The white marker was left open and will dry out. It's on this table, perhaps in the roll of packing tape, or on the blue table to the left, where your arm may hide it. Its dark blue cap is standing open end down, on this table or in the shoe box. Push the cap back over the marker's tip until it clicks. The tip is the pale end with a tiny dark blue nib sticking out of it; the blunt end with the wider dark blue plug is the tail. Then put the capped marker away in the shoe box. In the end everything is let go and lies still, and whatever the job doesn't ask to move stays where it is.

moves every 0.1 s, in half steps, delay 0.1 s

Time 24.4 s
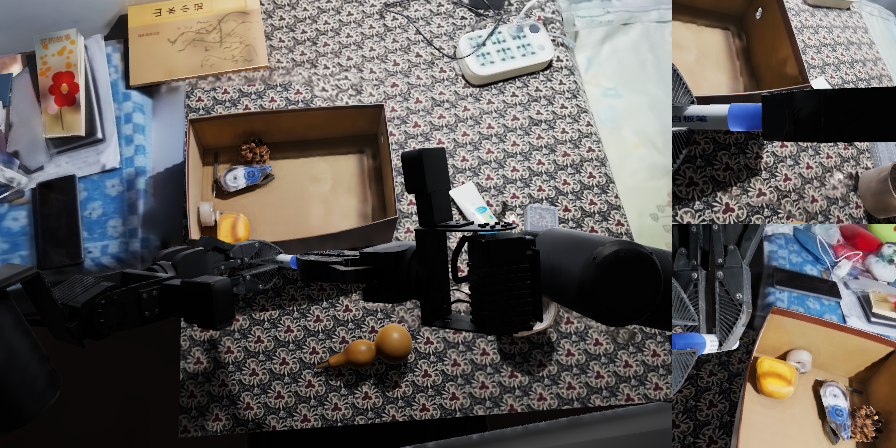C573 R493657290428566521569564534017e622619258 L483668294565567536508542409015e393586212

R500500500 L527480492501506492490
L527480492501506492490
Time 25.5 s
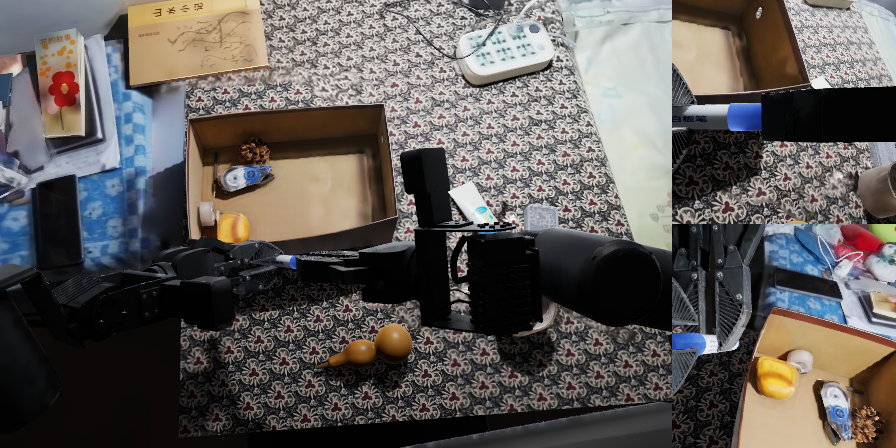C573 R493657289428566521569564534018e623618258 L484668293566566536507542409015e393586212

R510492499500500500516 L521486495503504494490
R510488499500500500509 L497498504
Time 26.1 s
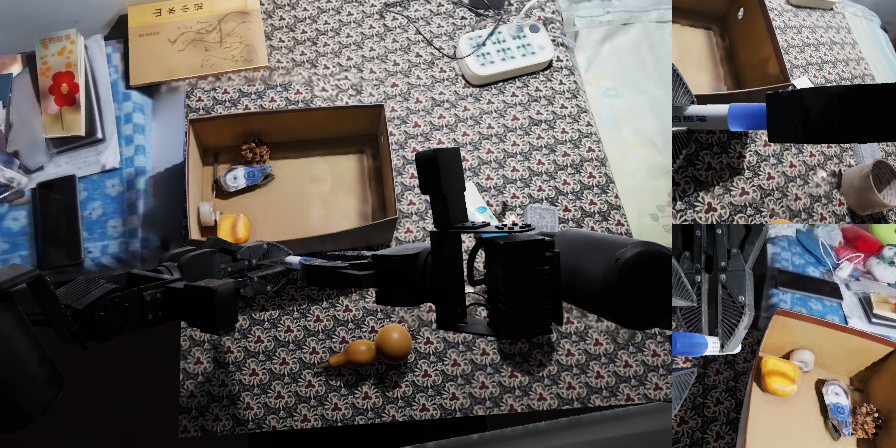C573 R498653287428566520568565534045e627615257 L487666292568565534506541409015e393586212

R552464487 L500460518496502516490
R559464482 L503448525491504523490
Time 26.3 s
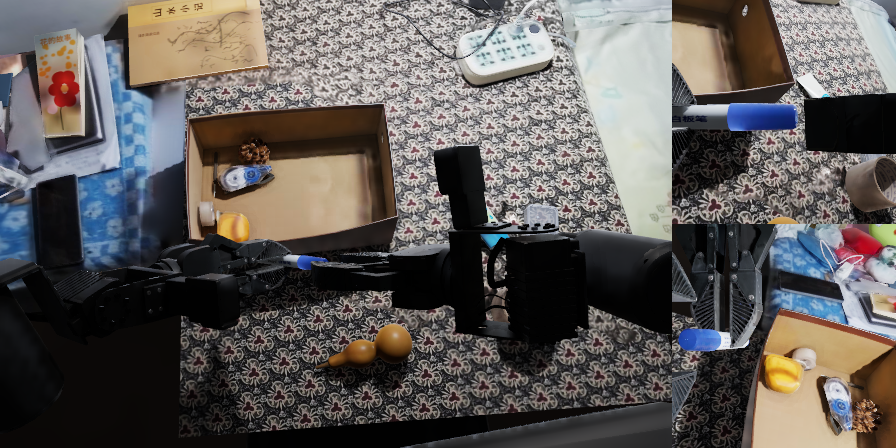C573 R502650286428566520568564534047e631612255 L486665293565568533505540408015e393585213

R542478490 L509452525498502514490
R544480488 L513456536498502516490
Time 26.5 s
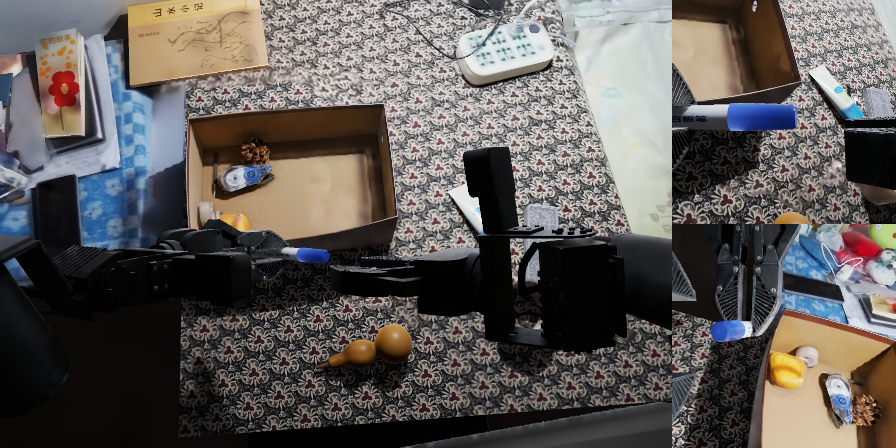C573 R508647284428566521569564534048e637607252 L487658296560574530500537407015e393587216

R555474481 L512464546488502527490
R548478486 L520456549495504520490
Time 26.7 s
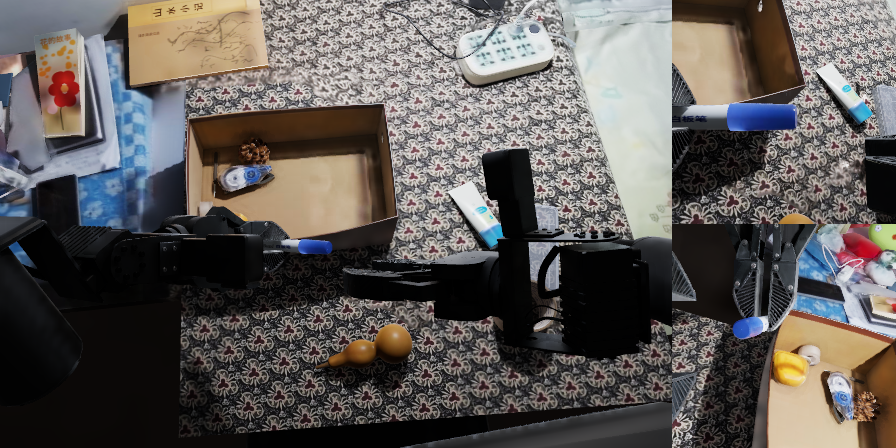C573 R511645283427566520568565534048e640604250 L486658297554580526498532405015e395589220

R540482487e533460464 L520468557498504518490
R540482485e533454462 L515486567491502525490
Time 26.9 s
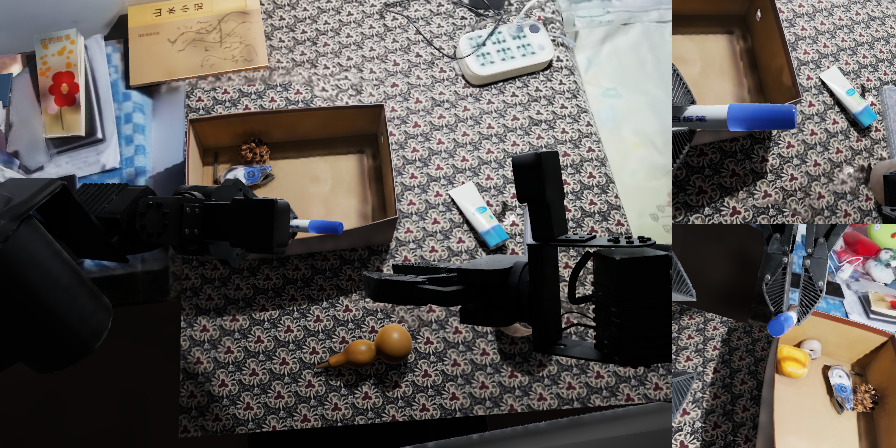C573 R516643281428566521568564534048e644598246 L488654302549584523494530405015e398593229

R540484487 L523486566491502523490
R529490492 L521494565493502523490
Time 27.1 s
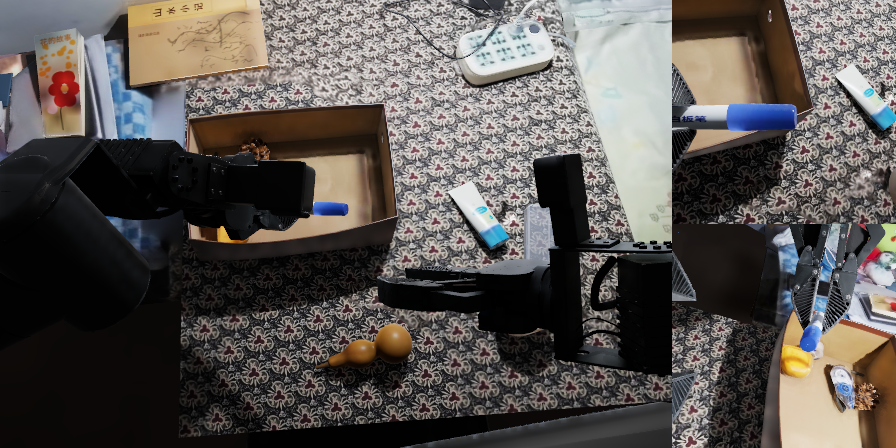C573 R519641280427566520568565534048e647594243 L490653308541589519491525404015e403596240

R519492495 L519508569490502527490e573496603
R512494498 L518508561491502523490e565494584
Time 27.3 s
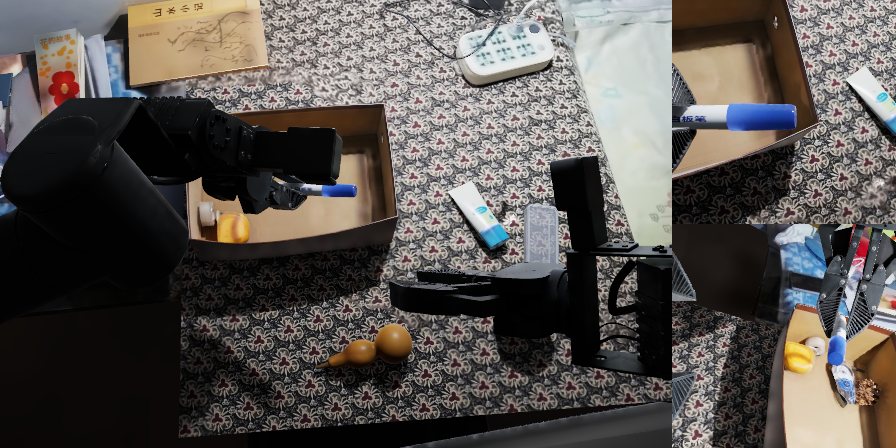C573 R522640279428566520568564534048e649590240 L492654316531594514487519403015e411596252

R506496499 L513528550491502525490
L507546549488502531490
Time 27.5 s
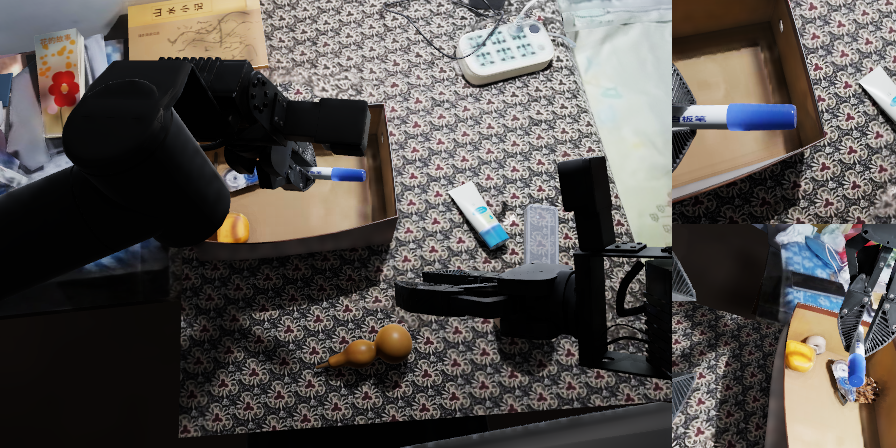C573 R523640279428566521569564534048e650589239 L494655320526596512485516402015e416595259

L508538533491502523490
L503542523493500519490
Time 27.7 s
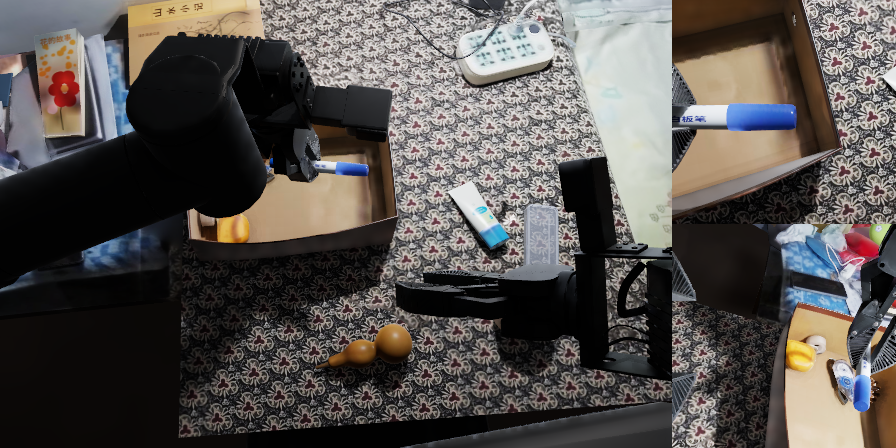C573 R523640279428566521569564534048e650588239 L495661324515599506483509402015e424594266

L500560516493502519490
L500568512491502519490
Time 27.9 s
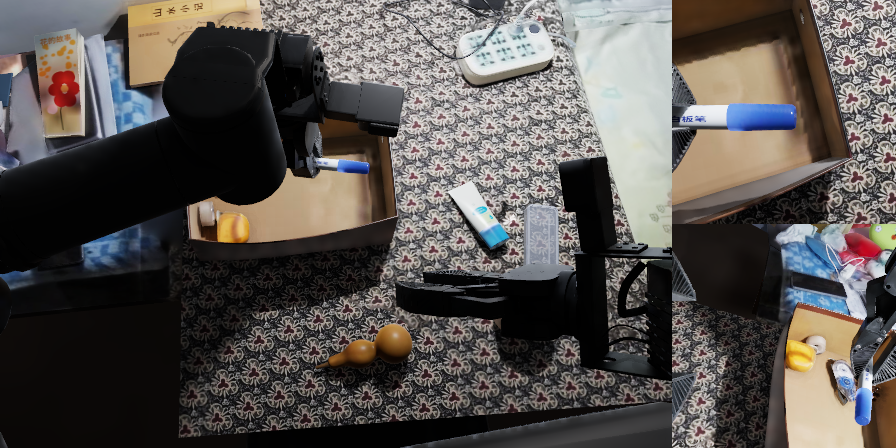C573 R523640279428566521569564534048e650588239 L495664326510599505483507402015e428594269

L497568508494500513490
L499570506497500510490
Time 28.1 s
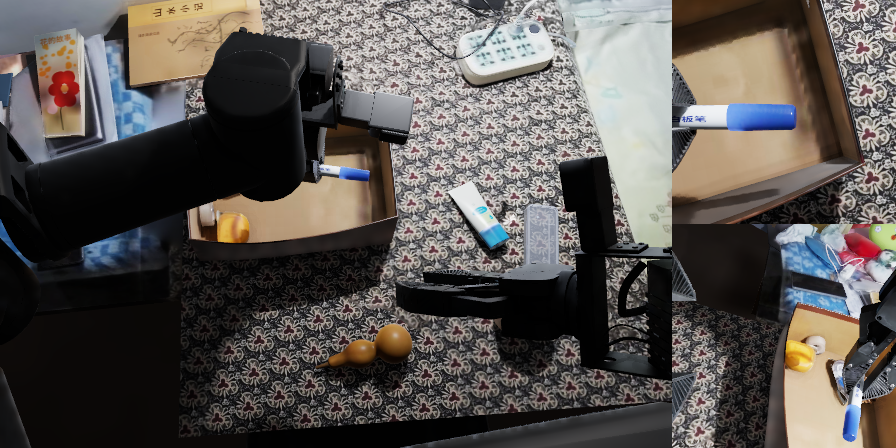C573 R523640279428566521569564534048e650588239 L495672327504600502482503402015e433596271

L498578502497502508490
L498554500
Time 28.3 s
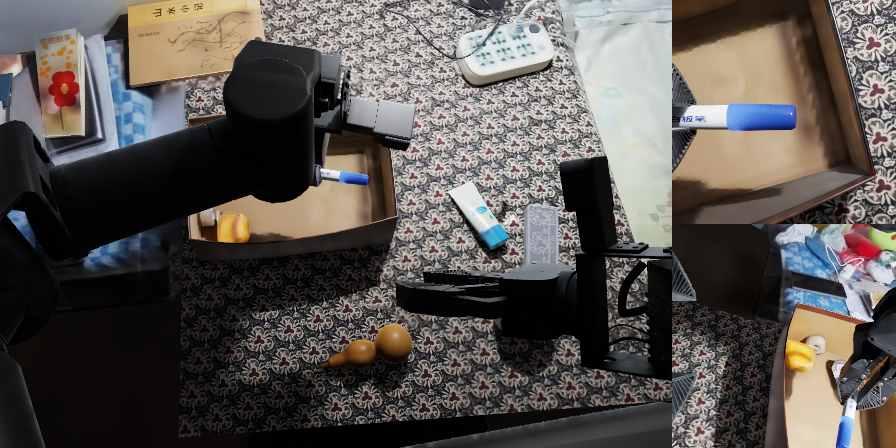C573 R523640279428566521569564534048e650588239 L495678328502600501481501402015e435598272

L498554498
L500560502
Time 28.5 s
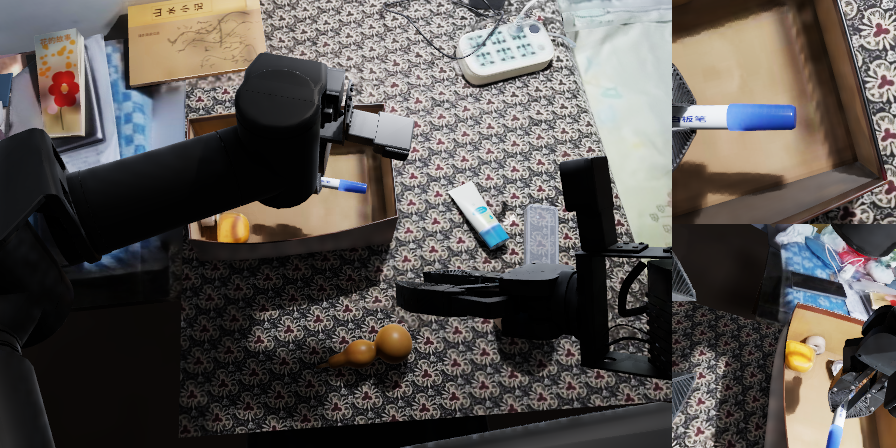C573 R523640279428566521569564534048e650588239 L495683328501600501481501402015e437600272

L499566496
L498550498
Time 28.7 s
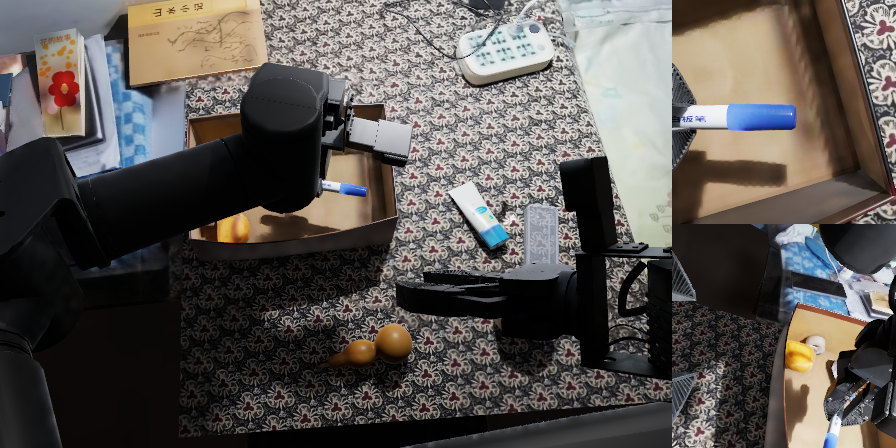C573 R523640279428566521569564534048e650588239 L495690328501600501481501402015e439603271

L500540498
L500536500
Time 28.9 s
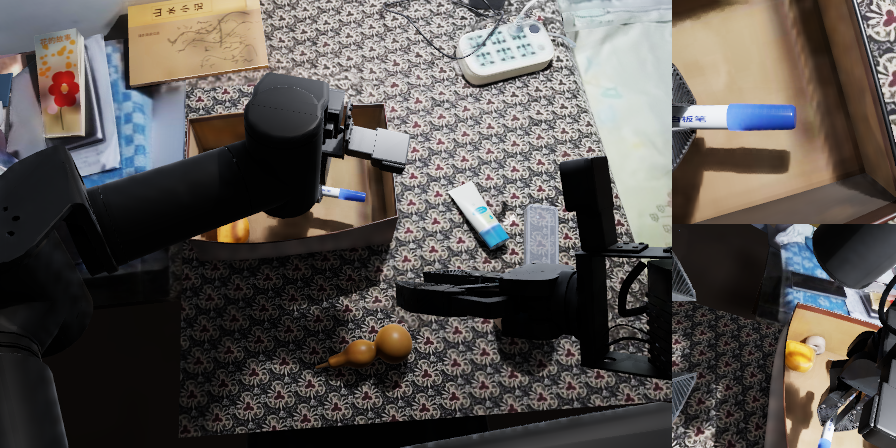C573 R523640279428566521569564534048e650588239 L495694328501600501481501402015e440605271

L498532498
L498526498
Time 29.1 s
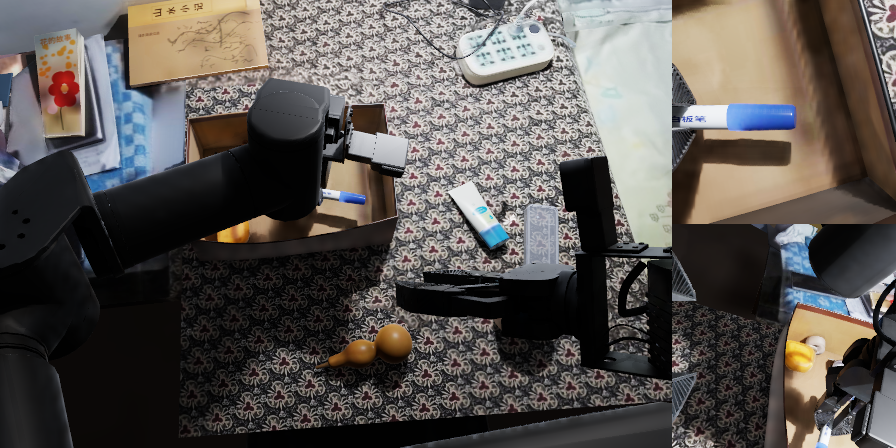C573 R523640279428566521569564534048e650588239 L495696328501600500481501402015e440606271

L500520500
L500518500
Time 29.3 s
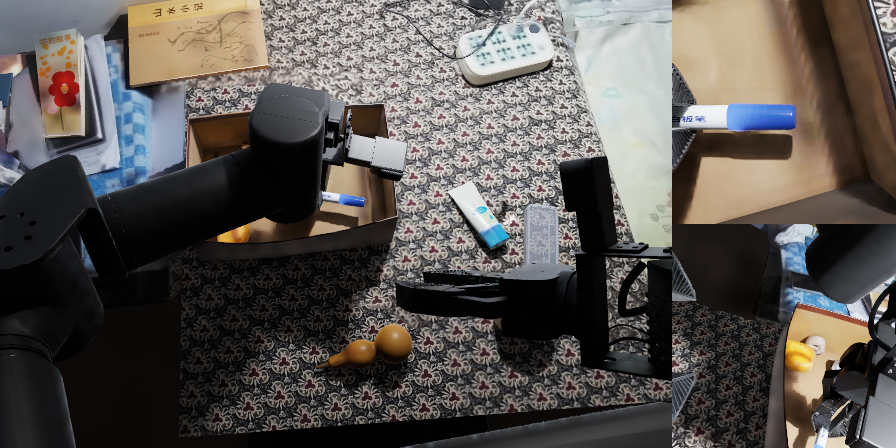C573 R523640279428566521569564534048e650588239 L495699328501600500481500402015e441607270

L500514500
L498514500
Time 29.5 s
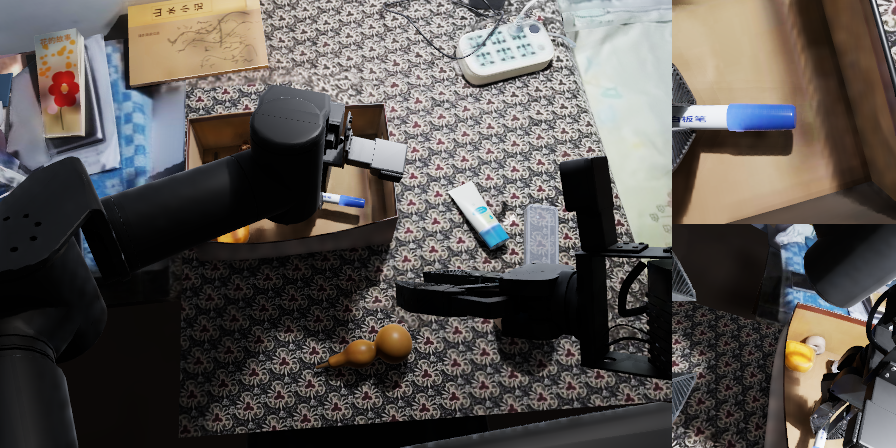C573 R523640279428566521569564534048e650588239 L495700328500600500481500402015e441608270

L500514500
L500516500
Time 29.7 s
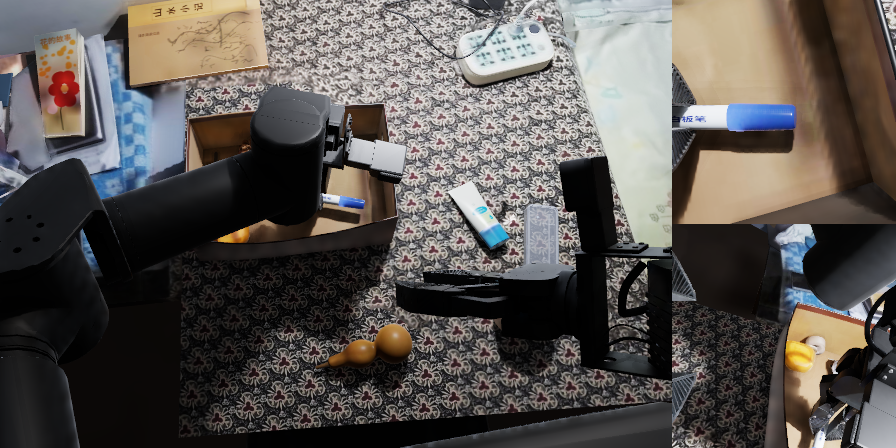C573 R523640279428566521569564534048e650588239 L495701328501600500481500402015e442608270

L500510498
L498506500
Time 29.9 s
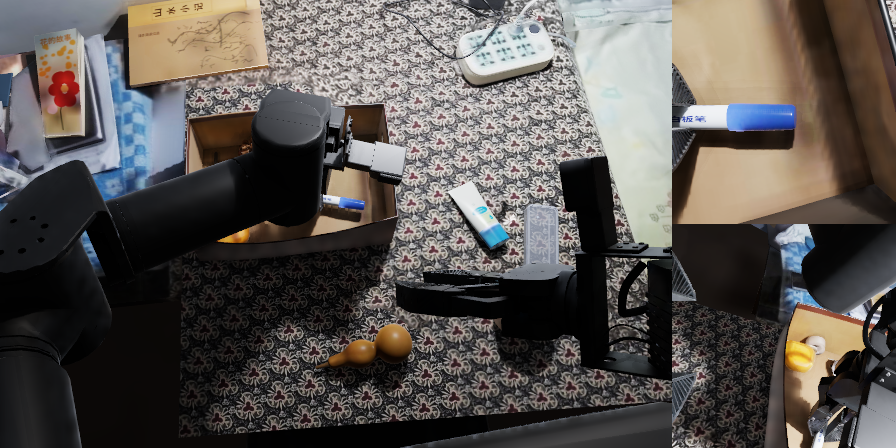C573 R523640279428566521569564534048e650588239 L495702328501600500481500402015e442609270

hold
hold
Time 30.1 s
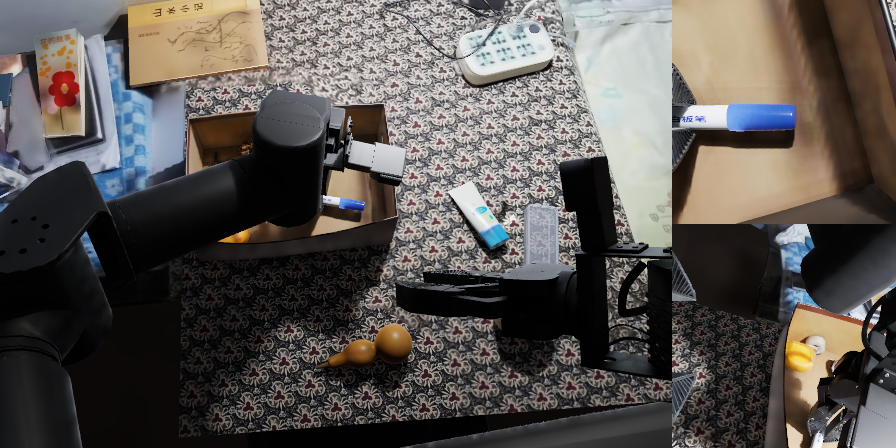C573 R523640279428566521569564534048e650588239 L495702328501600500481500402015e442609270

hold
L500502500500500502506
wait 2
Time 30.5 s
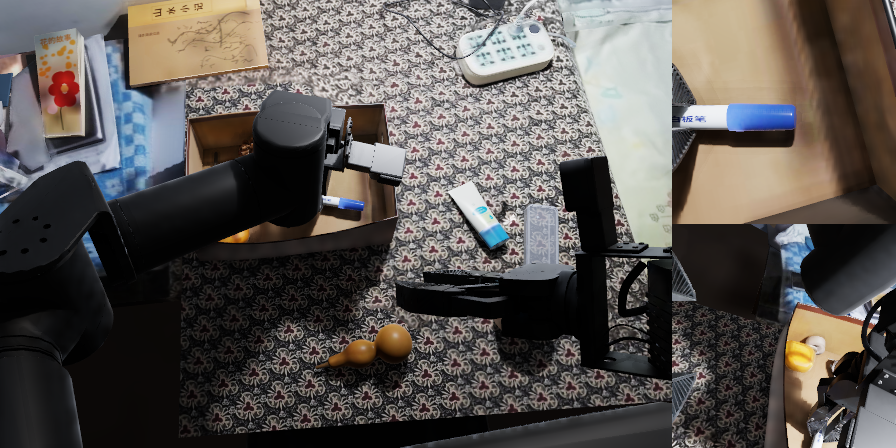C573 R523640279428566521569564534048e650588239 L495703327500600500481500402015e442609270

hold
hold
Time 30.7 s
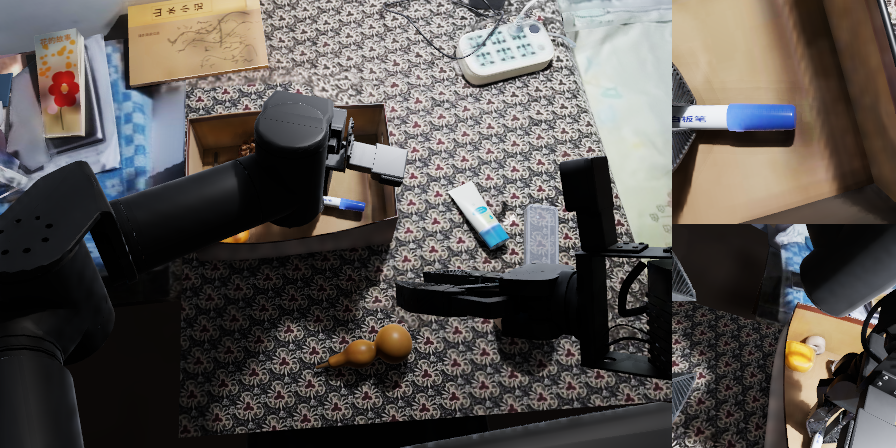C573 R523640279428566521569564534048e650588239 L495702328500600500481500402015e443609270

L498500500500500500514
L498500500500500500510
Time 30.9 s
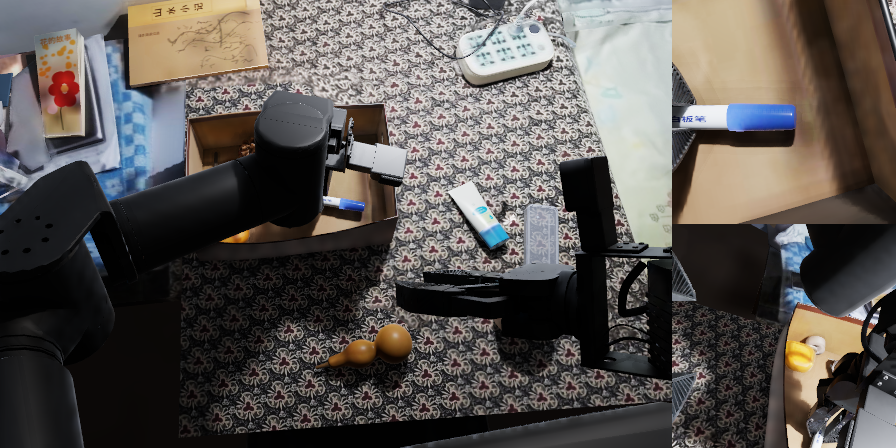C573 R523640279428566521569564534048e650588239 L495703327500600500481500402017e442609270

L500492500500500500514
L502486500500500500508
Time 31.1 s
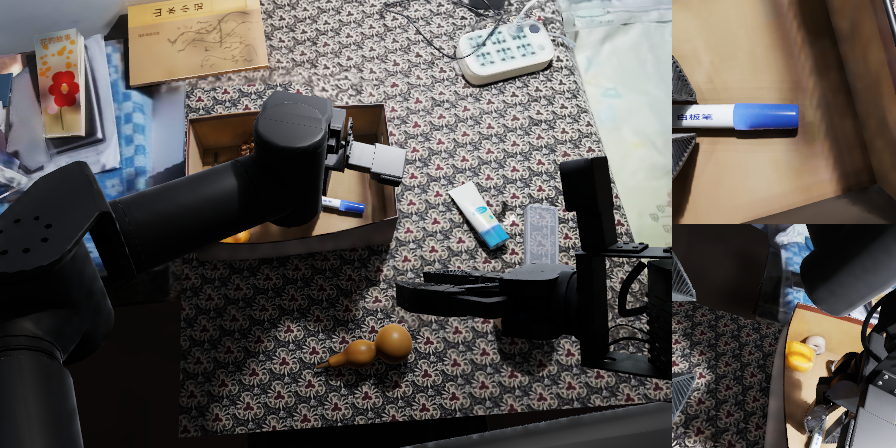C573 R523640279428566521569564534048e650588239 L495702327500600500481500402025e442609270

L500462502500500500508
L500442502500500500505
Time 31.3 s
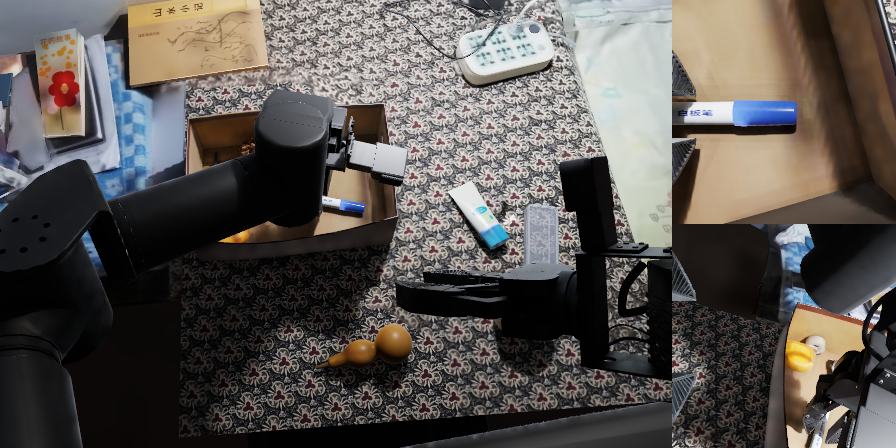C573 R523640279428566521569564534048e650588239 L495700327499600499481499402031e441607270

L501412506
L503394506
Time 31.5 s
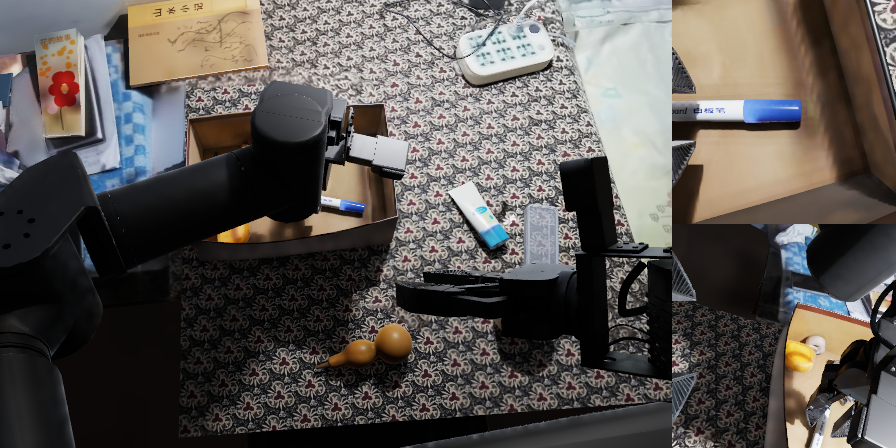C573 R523640279428566521569564534048e650588239 L495694327499600499481499402033e440605271

L503384508
L503384506
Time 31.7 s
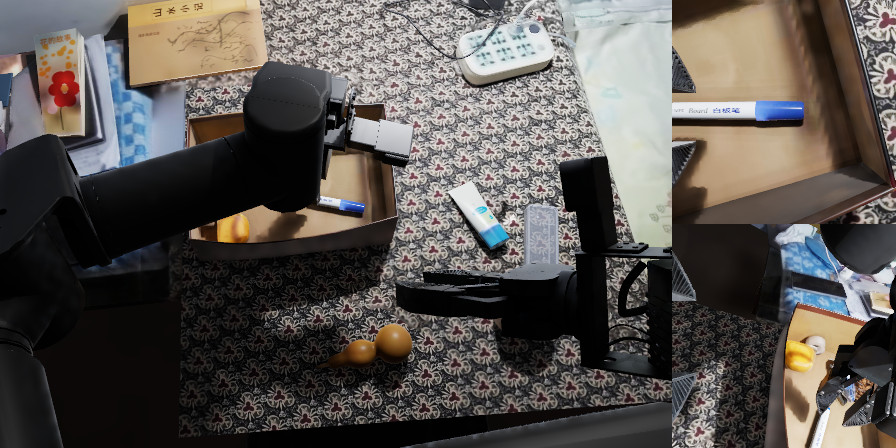C573 R523640279428566521569564534048e650588239 L495684327499600499481499402034e438600272

L503404506
L503426506
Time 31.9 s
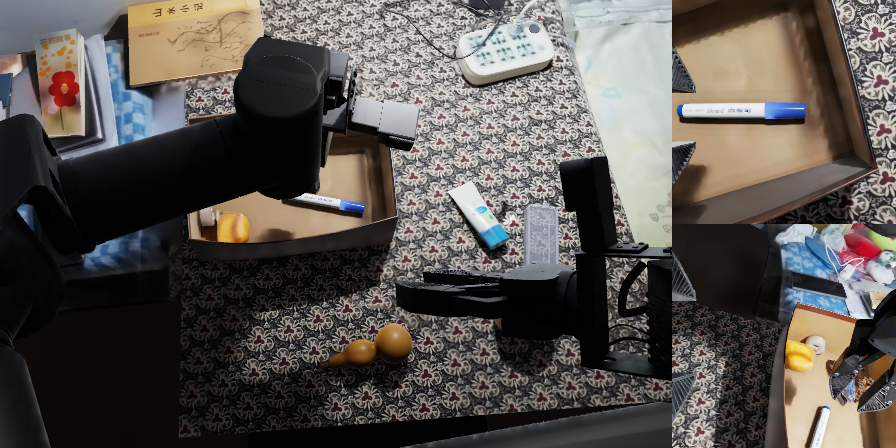C573 R523640279428566521569564534048e650588239 L495673327499600499481499402034e436595273

L500462502
L500486502
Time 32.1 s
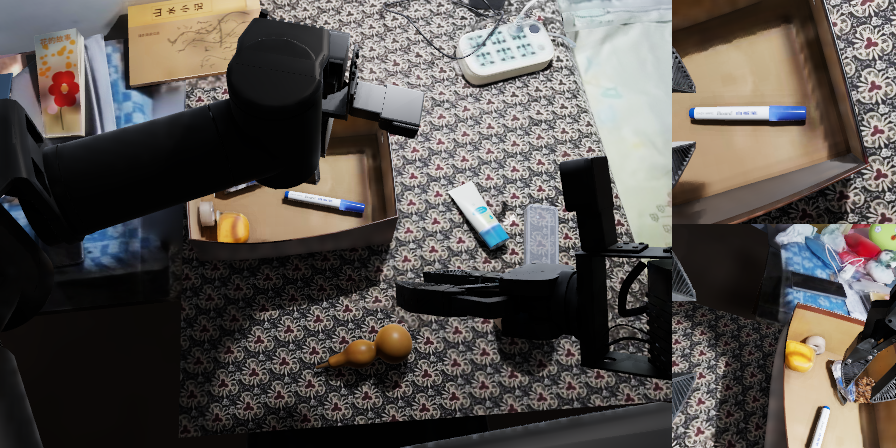C573 R523640279428566521569564534048e650588239 L495666328500600500481500402034e435592274

hold
hold
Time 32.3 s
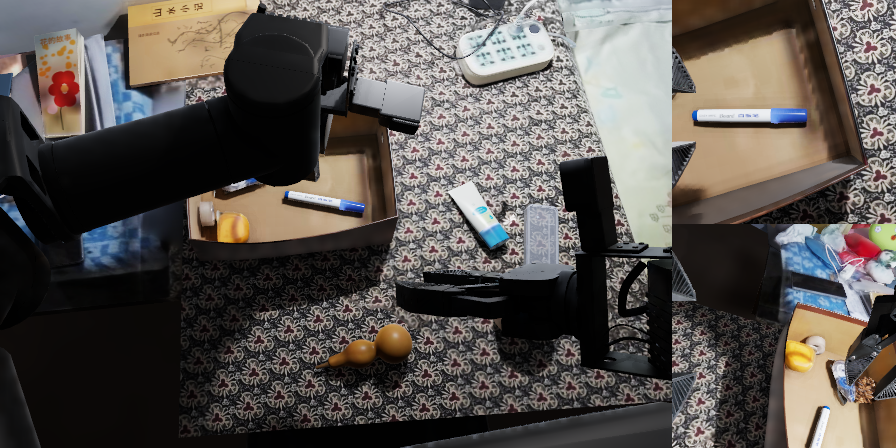C573 R523640279428566521569564534048e650588239 L495666328500600500481500402034e435591274

hold
hold
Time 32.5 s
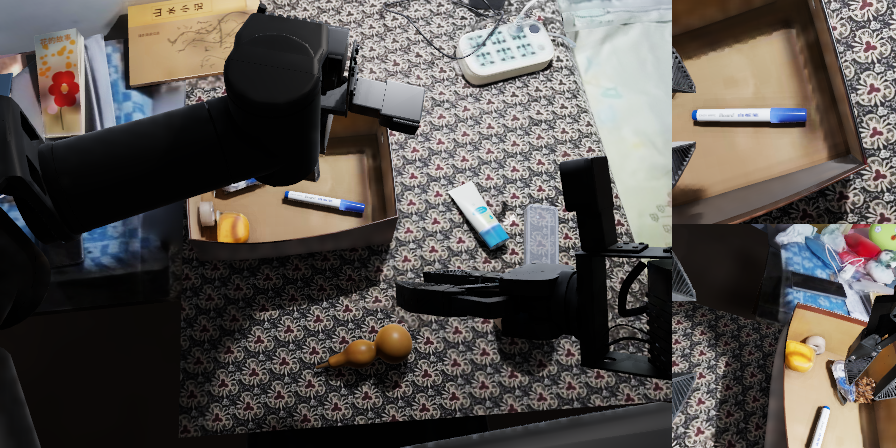C573 R523640279428566521569564534048e650588239 L495666328500600500481500402034e435591274

hold
hold
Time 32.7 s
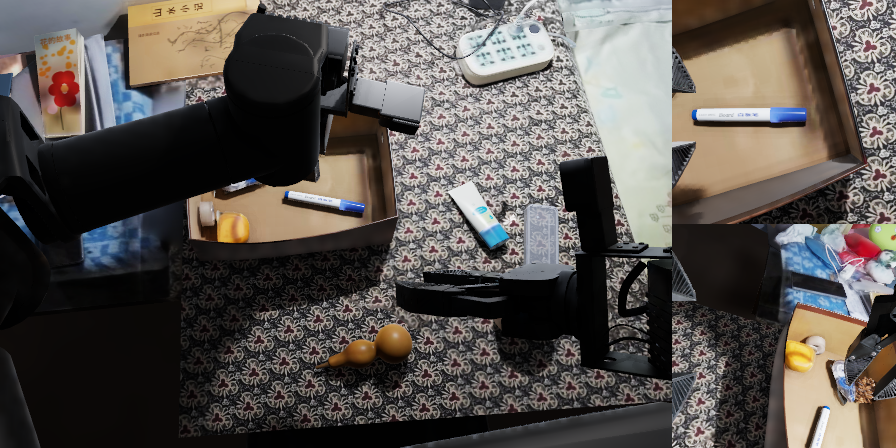C573 R523640279428566521569564534048e650588239 L495666328500600500481500402034e435591274

hold
hold
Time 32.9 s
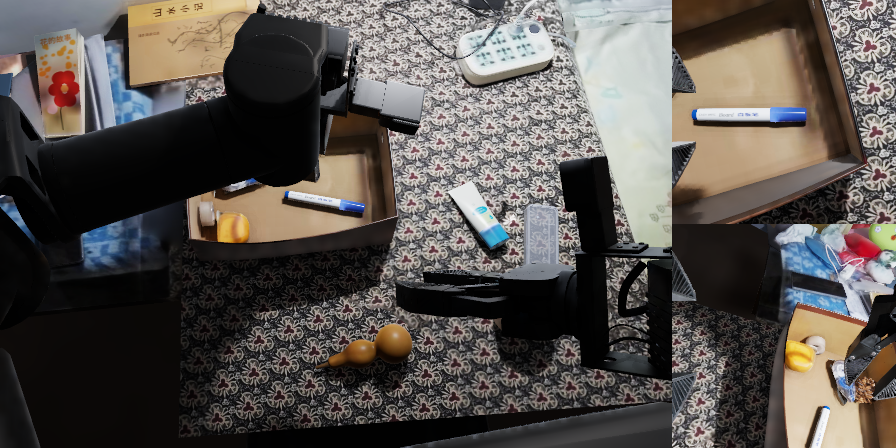C573 R523640279428566521569564534048e650588239 L495666327500600500481500402034e435591274

hold
hold
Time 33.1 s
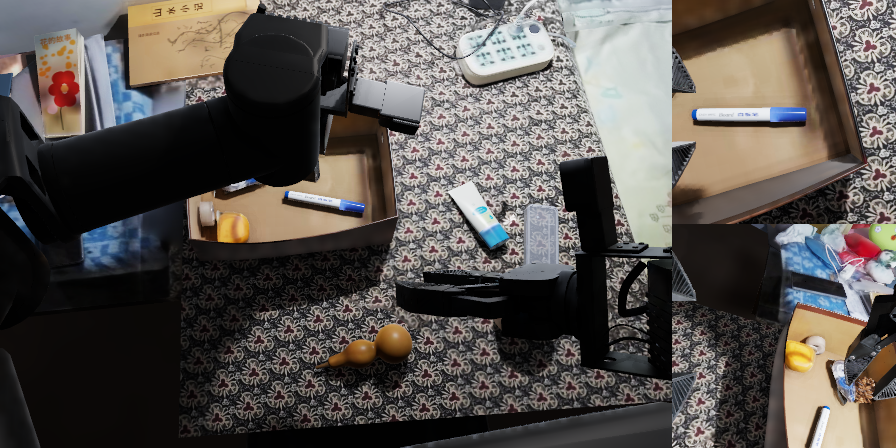C573 R523640279428566521569564534048e650588239 L495666327500600500481500402034e435591274

hold
hold
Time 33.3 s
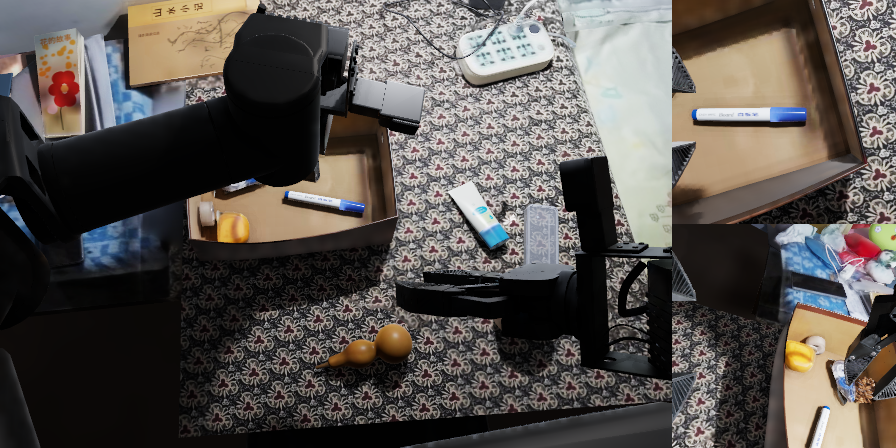C573 R523640279428566521569564534048e650588239 L495666327500600500481500402034e435591274

done
